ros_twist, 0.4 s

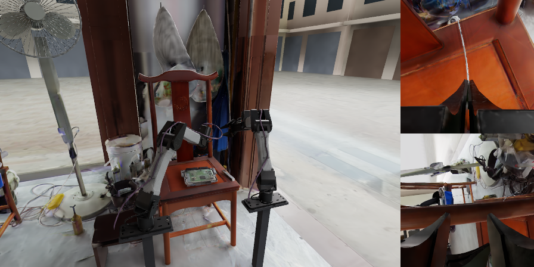R 569 -289 603, 76 58 -30, -15 -30 -94, 43. L 457 -102 510, 82 -24 -52, -33 -94 -8, 1. Camera -738 280 1094, 90 -28 -34, -30 -95 0

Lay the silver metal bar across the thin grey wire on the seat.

right_twist: {linear: {x: -0.082, y: -0.017, z: -0.010}, angular: {x: -0.44, y: 0.17, z: -0.04}}
right_gripper: {position: 0.044}
left_twist: {linear: {x: -0.090, y: 0.032, z: -0.017}, angular: {x: -0.04, y: -0.10, z: 0.01}}
left_gripper: {position: 0.000}
